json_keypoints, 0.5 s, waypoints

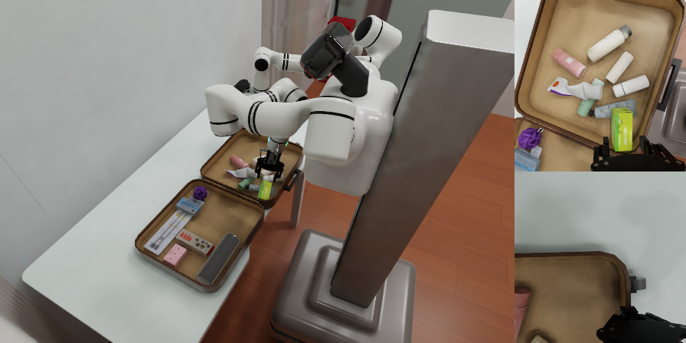R 359 -265 51, 1 0 -100, -7 -100 0, 6. L 204 23 125, 18 1 -98, -95 -27 -18, 48. Camera -72 711 894, 29 -64 -71, -91 -42 0
{"right": {"points": [358.4, -264.6, 170.7, 360.0, -252.1, 50.7, 358.3, -278.1, 50.8]}, "left": {"points": [181.6, 21.6, 242.9, 171.4, 14.1, 118.7, 236.2, 32.4, 131.2]}}

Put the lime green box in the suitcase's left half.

{"right": {"points": [358.3, -264.6, 170.8, 359.8, -255.1, 50.8, 358.5, -275.1, 50.8]}, "left": {"points": [178.7, 13.5, 244.1, 167.1, 7.2, 119.8, 233.9, 23.9, 132.4]}}
